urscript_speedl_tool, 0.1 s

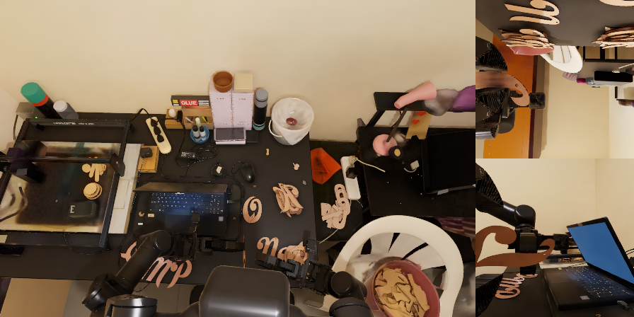R 59 1154 150, -95 4 31, 3 100 -3, 82. L 3 1188 194, 99 10 -1, 10 -99 3, 21. Camera 1344, -1 90 43, 100 1 0

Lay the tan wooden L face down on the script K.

speedl(in_tool([0.004, 0.002, 0.006, 0.06, -0.03, 0.03]), a=5) # right
rq_move(58) # right
speedl(in_tool([0.001, 0.002, 0.010, -0.09, -0.02, -0.01]), a=5) # left
rq_move(231) # left
